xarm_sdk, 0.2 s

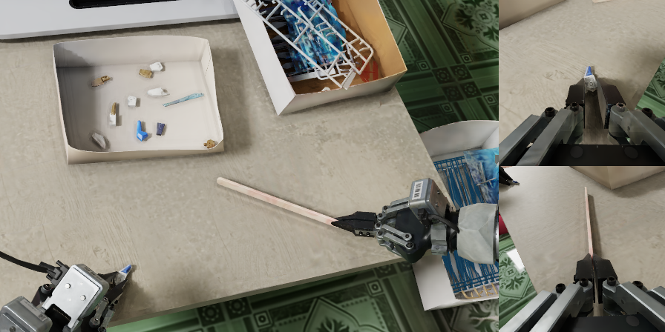R 416 -174 14, 35 79 -50, 91 -41 0, 3. L 346 125 8, 63 -57 -52, -67 -74 0, 13. Camera 3 199 855, 50 -26 -83, -13 -97 22
right.set_servo_cartesian([415.6, -173.5, 14.2, -179.9, -59.7, 65.8])
right.set_gripper_position(28)
left.set_servo_cartesian([346.5, 125.2, 8.3, 179.7, -58.7, -41.7])
left.set_gripper_position(113)

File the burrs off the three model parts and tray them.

right.set_servo_cartesian([415.4, -173.5, 14.0, -180.0, -59.7, 65.8])
right.set_gripper_position(0)
left.set_servo_cartesian([357.1, 105.1, 26.4, 179.9, -58.6, -40.3])
left.set_gripper_position(0)
